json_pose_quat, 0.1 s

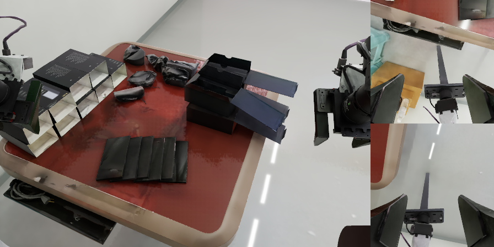R 273 -357 313, 47 -3 -88, -3 -100 1, 75. L 277 355 302, 42 -2 -91, -6 -100 0, 86. Camera -153 -63 772, 70 5 -71, 7 -100 0
{"right": {"position": [0.273, -0.357, 0.313], "rotation": [0.010, 0.970, -0.013, 0.241], "gripper": 0.075}, "left": {"position": [0.277, 0.355, 0.302], "rotation": [0.006, 0.976, -0.030, 0.217], "gripper": 0.086}}

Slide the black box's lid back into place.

{"right": {"position": [0.273, -0.357, 0.314]}, "left": {"position": [0.276, 0.353, 0.311], "rotation": [0.002, 0.970, -0.012, 0.243], "gripper": 0.087}}
